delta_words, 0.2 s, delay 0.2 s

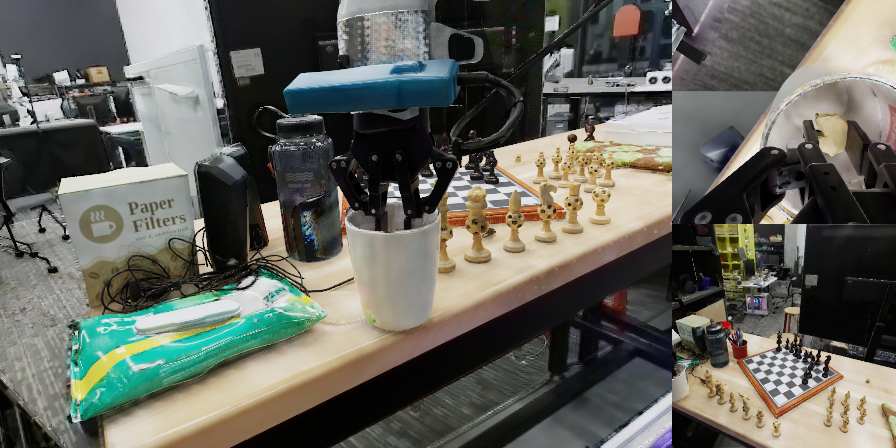R 48 171 438, 0 100 0, -91 0 41, 27. Camera 266, -3 33 94, 100 9 0

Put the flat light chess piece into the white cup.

R left 1 up 2 away 1 tipaway 0 close 27
